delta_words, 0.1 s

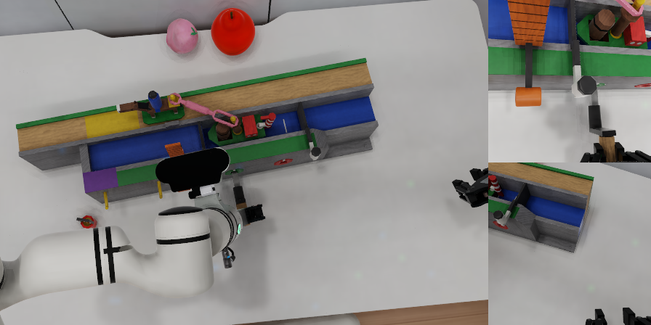R 346 760 169, -18 94 30, 85 0 52, 28. L -2 851 130, 19 95 24, 95 -23 19, 16. Camera 932, 0 97 25, 100 0 0

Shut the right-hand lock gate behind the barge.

R right 0 tipaway 0 close 1 L left 1 up 1 away 6 tipaway 0 close 16
